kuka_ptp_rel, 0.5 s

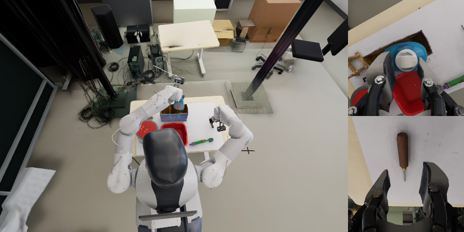R joints 35 -48 -77 -77 -141 3 -46, 476 -430 64, 10 2 -99, -16 99 0, 45. L joints -19 -96 1 -51 -13 32 -65, 571 -120 366, 53 -23 -81, -41 -91 -1, 32. Camera -118 -34 1294, 48 -3 -87, -7 -100 0

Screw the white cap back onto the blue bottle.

R: GRIP(44.5)
L: PTP_REL {A1 9.51, A2 0.72, A3 2.73, A4 -4.99, A5 1.50, A6 2.85, A7 8.76}
L: GRIP(0.0)
